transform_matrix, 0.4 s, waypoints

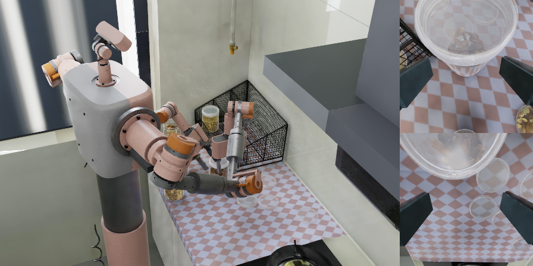R 444 -108 139, 0 0 -100, 98 -22 0, 78. L 427 0 109, 30 -53 -79, -86 -51 1, 78. Camera -549 -1267 1354, 49 67 -56, 81 -59 0
right matrix: 0.219 0.976 0.003 0.444 0.976 -0.219 0.000 -0.108 0.001 0.003 -1.000 0.139; gripper: 0.078
left matrix: 0.406 -0.862 0.304 0.427 -0.679 -0.507 -0.531 0.000 0.612 0.009 -0.791 0.109; gripper: 0.078

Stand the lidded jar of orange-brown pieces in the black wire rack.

right matrix: -0.485 0.875 0.004 0.487 0.875 0.485 -0.004 -0.189 -0.006 0.002 -1.000 0.090
left matrix: 0.428 -0.869 0.247 0.436 -0.760 -0.494 -0.421 -0.012 0.488 -0.008 -0.873 0.132
